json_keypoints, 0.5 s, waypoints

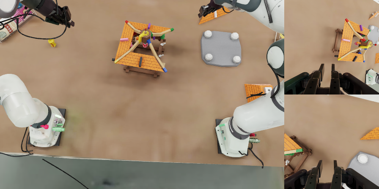R 592 -316 263, 14 34 -93, 48 -84 -24, 30. L 368 351 403, 8 -48 -87, 6 -87 49, 21. Camera -262 -6 1205, 35 0 -94, 5 -100 2
{"right": {"points": [574.4, -356.9, 374.7, 579.7, -294.5, 269.4, 603.7, -336.6, 257.5]}, "left": {"points": [359.4, 409.1, 507.7, 369.7, 333.5, 412.9, 367.2, 368.8, 393.1]}}

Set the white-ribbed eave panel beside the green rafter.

{"right": {"points": [660.3, -432.5, 306.7, 675.2, -379.2, 197.3, 699.8, -422.8, 191.0]}, "left": {"points": [354.2, 412.2, 511.2, 366.0, 337.9, 415.5, 365.1, 374.0, 396.2]}}
